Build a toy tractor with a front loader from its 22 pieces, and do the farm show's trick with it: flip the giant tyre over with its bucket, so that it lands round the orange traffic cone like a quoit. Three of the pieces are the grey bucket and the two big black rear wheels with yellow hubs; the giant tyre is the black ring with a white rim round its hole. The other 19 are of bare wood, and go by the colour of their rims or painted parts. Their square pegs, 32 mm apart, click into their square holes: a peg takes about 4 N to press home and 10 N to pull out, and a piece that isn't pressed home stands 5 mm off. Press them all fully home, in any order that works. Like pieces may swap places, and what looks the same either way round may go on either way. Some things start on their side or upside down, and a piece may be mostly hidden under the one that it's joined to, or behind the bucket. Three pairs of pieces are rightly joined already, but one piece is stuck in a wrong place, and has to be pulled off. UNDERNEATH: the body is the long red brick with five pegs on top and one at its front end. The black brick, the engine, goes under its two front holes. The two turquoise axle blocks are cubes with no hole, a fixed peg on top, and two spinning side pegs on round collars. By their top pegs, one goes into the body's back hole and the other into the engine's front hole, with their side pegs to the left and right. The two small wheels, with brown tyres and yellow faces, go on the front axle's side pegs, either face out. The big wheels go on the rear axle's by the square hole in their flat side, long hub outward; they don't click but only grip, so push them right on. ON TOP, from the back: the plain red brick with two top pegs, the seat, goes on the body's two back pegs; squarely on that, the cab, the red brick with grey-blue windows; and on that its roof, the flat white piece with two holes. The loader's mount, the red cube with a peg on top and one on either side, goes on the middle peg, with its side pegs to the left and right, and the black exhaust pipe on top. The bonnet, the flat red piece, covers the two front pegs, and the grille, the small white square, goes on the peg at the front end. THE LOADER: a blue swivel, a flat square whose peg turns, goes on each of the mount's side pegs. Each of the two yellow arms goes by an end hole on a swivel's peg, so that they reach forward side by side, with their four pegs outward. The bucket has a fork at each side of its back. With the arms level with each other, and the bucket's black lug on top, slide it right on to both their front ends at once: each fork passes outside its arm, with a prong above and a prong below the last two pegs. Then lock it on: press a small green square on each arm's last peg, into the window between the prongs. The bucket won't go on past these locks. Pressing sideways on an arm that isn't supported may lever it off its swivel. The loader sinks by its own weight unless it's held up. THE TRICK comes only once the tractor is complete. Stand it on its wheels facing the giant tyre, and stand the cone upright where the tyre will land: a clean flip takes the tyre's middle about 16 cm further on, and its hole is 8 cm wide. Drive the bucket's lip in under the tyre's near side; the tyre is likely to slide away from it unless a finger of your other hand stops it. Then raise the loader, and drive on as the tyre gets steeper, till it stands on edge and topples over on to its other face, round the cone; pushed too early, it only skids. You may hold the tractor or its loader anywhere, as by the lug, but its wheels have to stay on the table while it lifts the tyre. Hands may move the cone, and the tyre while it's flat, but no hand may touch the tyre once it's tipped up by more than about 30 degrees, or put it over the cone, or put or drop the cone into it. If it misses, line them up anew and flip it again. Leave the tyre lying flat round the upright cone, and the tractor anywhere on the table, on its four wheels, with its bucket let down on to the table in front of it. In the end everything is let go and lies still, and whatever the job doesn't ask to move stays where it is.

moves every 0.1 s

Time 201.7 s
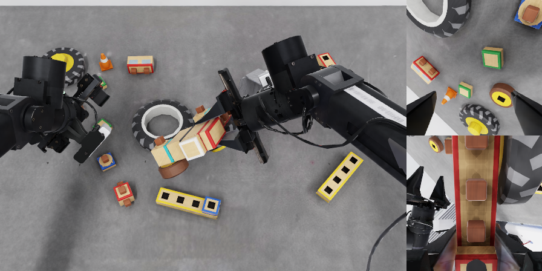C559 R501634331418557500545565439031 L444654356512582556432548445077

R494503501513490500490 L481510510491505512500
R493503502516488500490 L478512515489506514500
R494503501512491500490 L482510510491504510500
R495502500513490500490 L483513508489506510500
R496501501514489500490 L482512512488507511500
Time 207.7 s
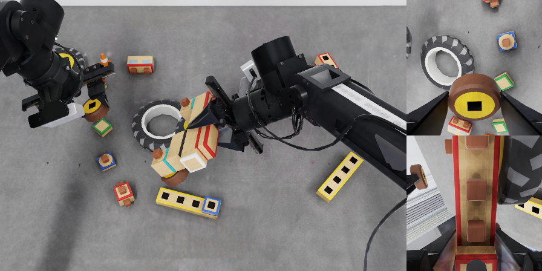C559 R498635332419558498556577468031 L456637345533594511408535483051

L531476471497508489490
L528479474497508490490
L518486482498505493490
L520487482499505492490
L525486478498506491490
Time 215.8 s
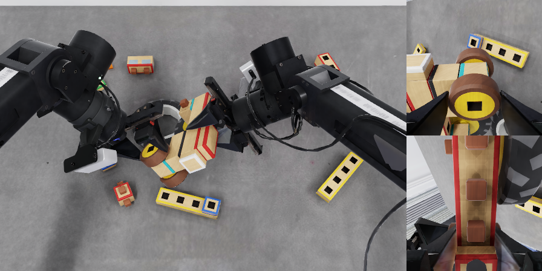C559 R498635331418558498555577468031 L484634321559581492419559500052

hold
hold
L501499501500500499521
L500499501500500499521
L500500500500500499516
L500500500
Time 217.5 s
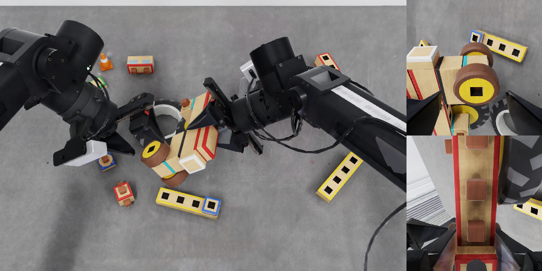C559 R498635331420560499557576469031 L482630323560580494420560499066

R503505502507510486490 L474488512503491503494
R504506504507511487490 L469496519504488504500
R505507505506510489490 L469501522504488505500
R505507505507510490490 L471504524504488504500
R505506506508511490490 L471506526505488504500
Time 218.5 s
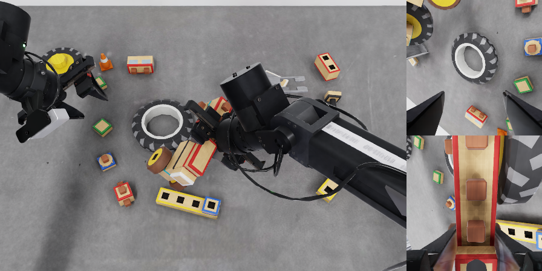C559 R500640330445578530571562467031 L456631344551583524420556478060

R506502509511513493490 L473512529504488503500
R506502509512513493490 L473512529504488503500
R507502510512514494490 L473513529504487503500
R508501510512514495490 L473514529504487503500
R508500510513514495490 L473514530504488502500
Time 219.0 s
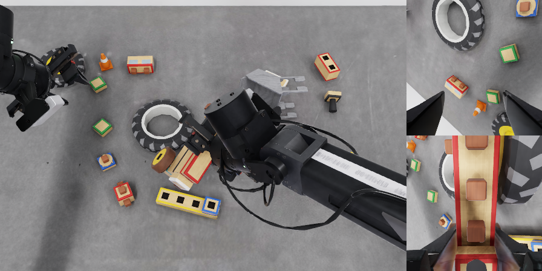C559 R501643329459577548572560465031 L443638358542582539424555466060

R507499510513515496490 L473513530505488502500
R508499511514515496490 L474514530505487502500
R509499511514515497490 L475513530505487502500
R509498511514515497490 L474514530505487502500
R509496510515516498490 L474515530505487502500
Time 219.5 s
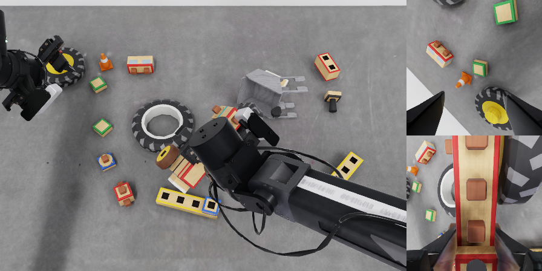C559 R502646329471571564570562464031 L431645371532580551430557456060

R509496510515516498490 L474515530505487502500
R510497510515516498490 L475515531505487501500
R511497510516516499490 L475515532505487501500
R511498509515516499490 L477512529505488501500
R511497508516517499490 L486506518499474487500
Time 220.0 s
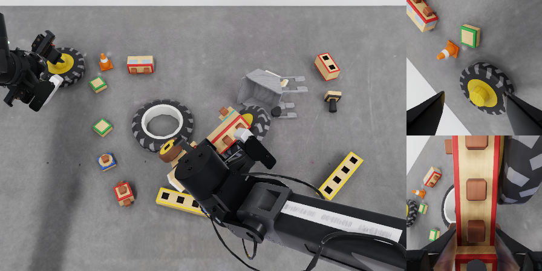C559 R503647330481560578566566465031 L422652383522577560438558448060

R512497508518519500490 L493500509494461472500
R513496508520520501490 L497498505491453463500
R513494507521521502490 L498499504490451460500
R512492506515516501490 L498500503489450459500
R512492506510511500490 L499500503489450459500
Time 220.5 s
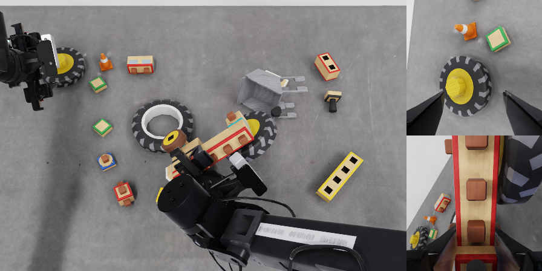C559 R503648330495542591558575468031 L420652385519576562528557422060

R511493505506508499490 L499500503489450459500
R512494504505508498490 L498500503489449459500
R512495504505507498490 L499501503489450459500
R511495504505507498490 L498501503489450459500
R509495503504506498490 L492506512495464474500
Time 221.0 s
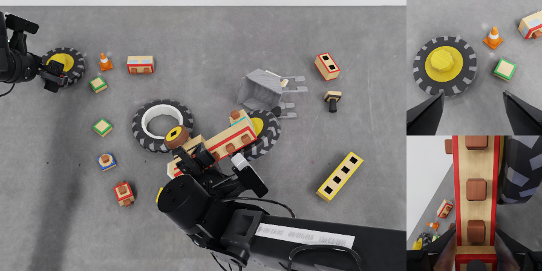C559 R504647331499539592556576469031 L419654384518576562594505467060

R507497502503504498490 L485510521501477489500
R504498501502502499490 L483513526505485498500
R502499501 L485510525506489500500
L487506522506491501500
L489504518505493502500
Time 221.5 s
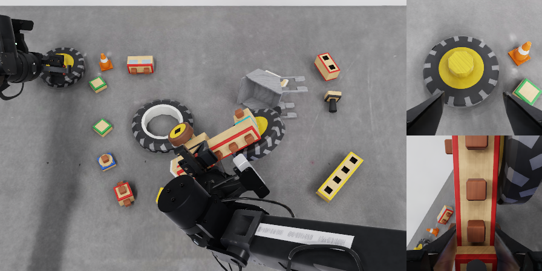C559 R506646332501537593556577469031 L414660392510574567599499486060

L490503516505494502500
L493501512504495501500
L495501511503496501500
L496501511503497502500
L497503511503497502500
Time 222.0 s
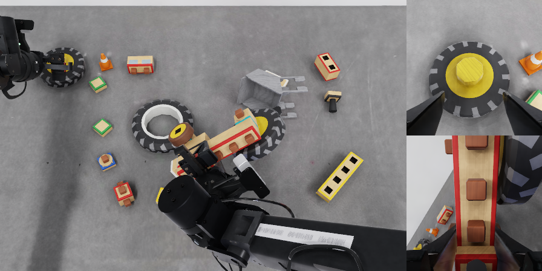C559 R506647332501537593557576469031 L413662395507572569600499491060

L497503511503497501500
L497502511503497501500
L497501509503497502500
L497499507502498502500
L497498505502498502500
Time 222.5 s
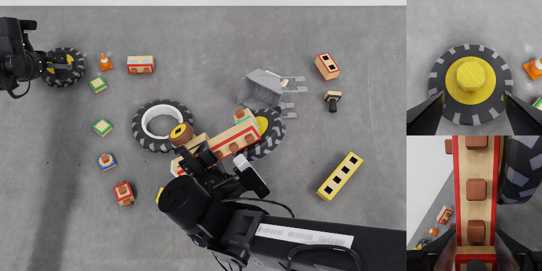C559 R506647332501537593557576469031 L413664398505571570600500493060

L497499504
L497499504
L498499504
L498500503
L499500502
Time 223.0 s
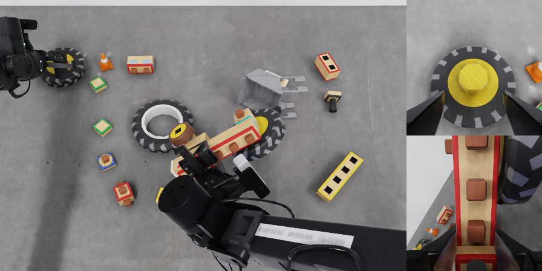C559 R506647332501537593557576469031 L412663398503571571600501495060

hold
hold
hold
hold
L500503506
L500506510
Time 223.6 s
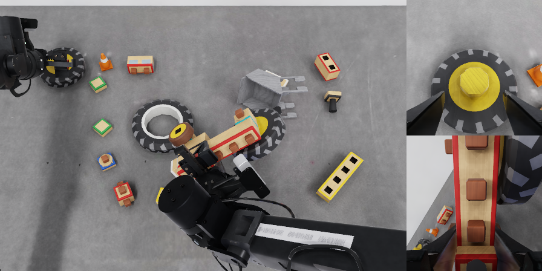C559 R506647332501537593557576469031 L412664400503570571600501495060

L500506507
L500506505
L500505506
L500506506
L501506505
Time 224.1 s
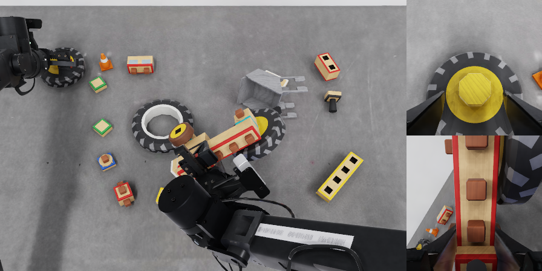C559 R506647332501537593557576469031 L412667403503570571600501495060

L500505505
L500505506
L500503504
L500502502501500500460
L500500501501500500460
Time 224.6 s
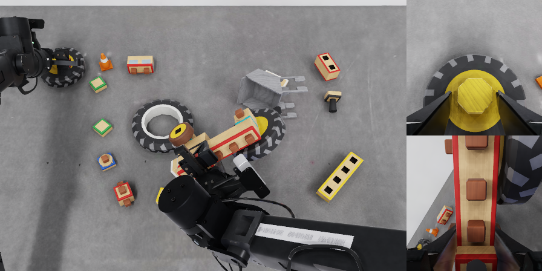C559 R506647332501537593557576469031 L412669405503570572600501495040

L500500500500500499460
L500502499499500499467
L501502499499500499467
L501502499499500500467
L500502499
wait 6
L500493499
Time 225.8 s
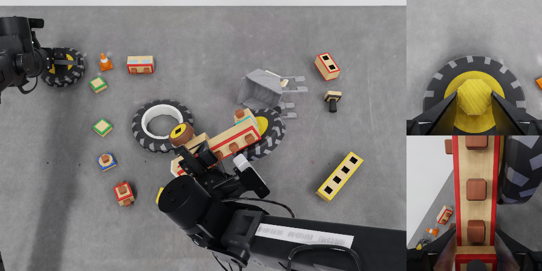C559 R506647332501537593557576469031 L412668405503570571600501495034

L500484500500501500490
L509473496502506496490
L517462493506512493490
L529455489509517491490
L536456484509518491490
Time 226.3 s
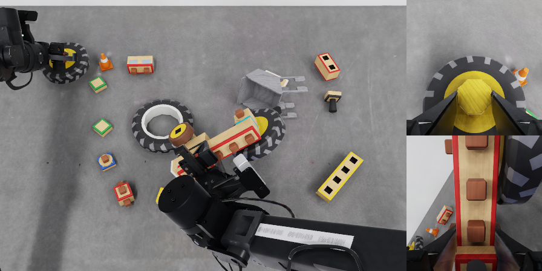C559 R506647332501537593557576469031 L419659400519568571598491481034

L537463483507516492490
L535468485506514493490
L532471486506513493490
L532473485506513493490
L533472485506513494490
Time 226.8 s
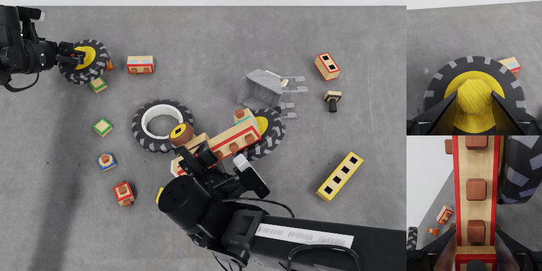C559 R506647332501537593557576469031 L435649392541561567590481462034

L533472485506512494490
L533473484505512494490
L533474484505512494490
L532474484505512494490
L533475483505512493490
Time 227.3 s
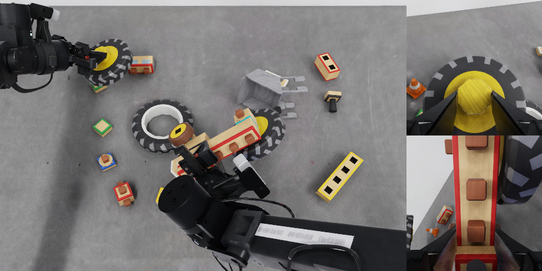C559 R506647332501537593557576469031 L450641384558555560580474446034

L533475482505512493490
L533475482506512493490
L533475482506512493490
L534474482506513493490
L533475483505512493490
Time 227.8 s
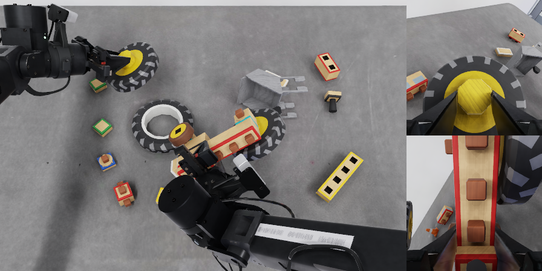C559 R506647332501537593557576469031 L465634375573547550566468432034

L533476482505512493490
L533476481505512493490
L533476481505512493490
L533476481505513493490
L533478480505513493490
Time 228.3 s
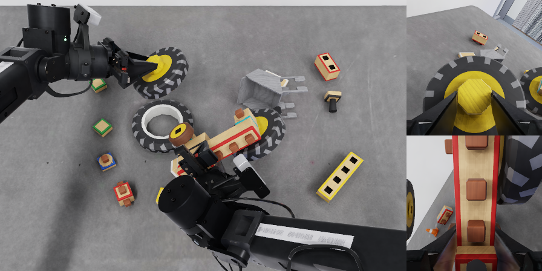C559 R506647332501537593557576469031 L479629368584540537552464422034

L533478480505513493490
L533478480505513492490
L533479479504513492490
L533479480504513492490
L533482479504514492490
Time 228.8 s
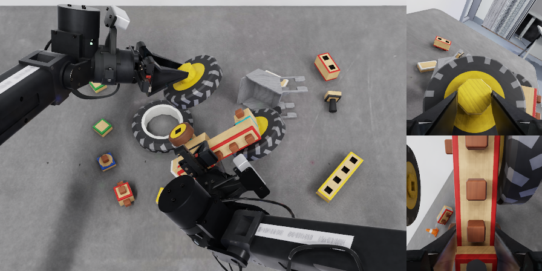C559 R506647332501537593557576469031 L497624357594530519530461413034

L532485480504514492490
L528487483504512493490
L517487490504508495490
L513490492504508495490
L514493491504508495490
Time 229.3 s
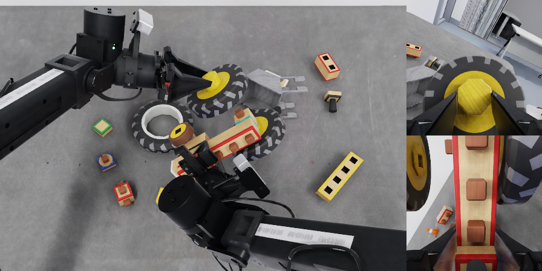C559 R506647332501537593557576469031 L506623352597523505515460410034

L515494490503508495490
L513493490503508495490
L509493492503507496490
L507494494504504497490
L505495496504503497490
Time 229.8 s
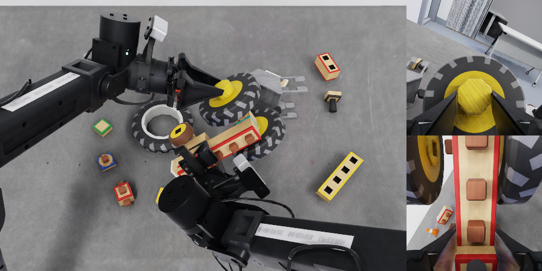C559 R506647332501537593557576469031 L512624348598520497506459409034

L505497496503502497490
L505498496503502497490
L505497497503502498490
L503495498503502498490
L501494498503502498490
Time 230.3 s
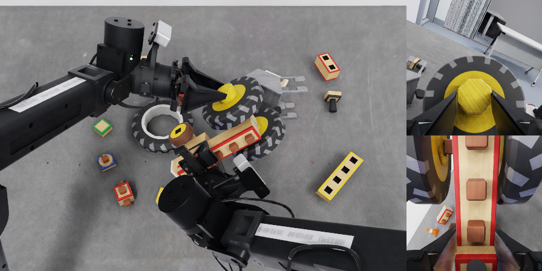C559 R506647332501537593557576469031 L513626348598519496505459409034

L501492498503501498490
L501492498503501498490
L500492498503501498490
L500492498503501498490
L500493498
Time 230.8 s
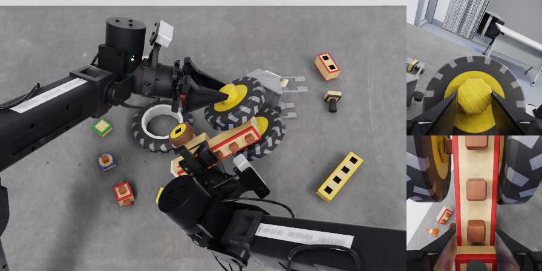C559 R506647332501537593557576469031 L514625347598518496503461408034

L500495499
L500497499
hold
hold
hold
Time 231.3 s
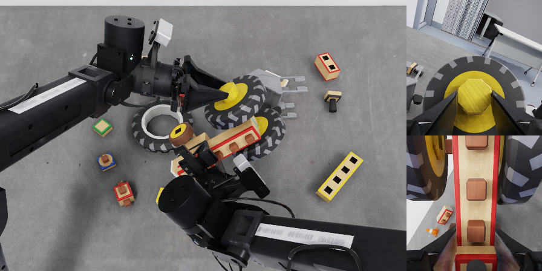C559 R506647332501537593557576469031 L514624347598517496503462408034

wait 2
L498502501501503499490
L496504501503505498490
L497506501502504499490
L500507501
L501504501
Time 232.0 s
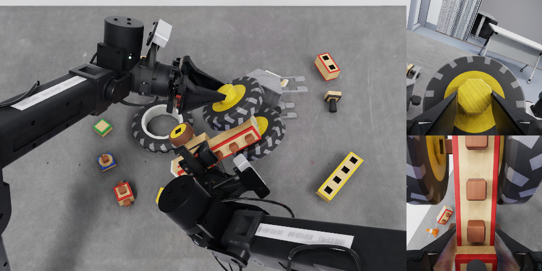C559 R506647332501537593557576469031 L513625347598516492498464407034

L501503501
L501503501
L501503501
L500502501
L500502501
L500502501
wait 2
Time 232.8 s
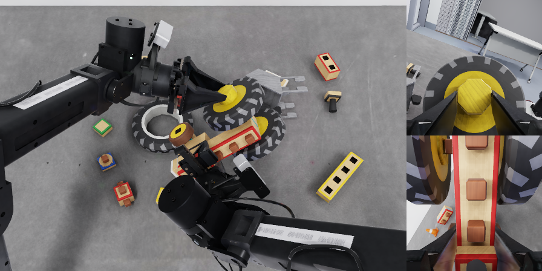C559 R506647332501537593557576469031 L513625347598516491498464407034

hold
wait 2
L501500500499499500490
L501501500
L502502500
L503503499
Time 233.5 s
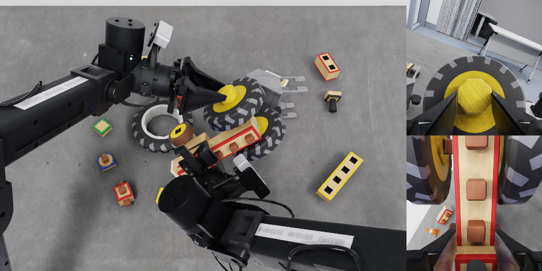C559 R506647332501537593557576469031 L513625347598516491498463407034

L503504499
L502503501
L501502502
L501501501
L501501501
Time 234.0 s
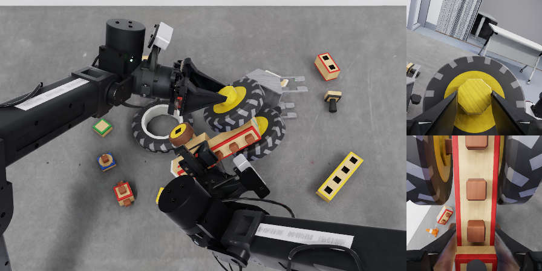C559 R506647332501537593557576469031 L513626347598515492498463407034

L500502502
L500502501
hold
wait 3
L500499501
L499498502
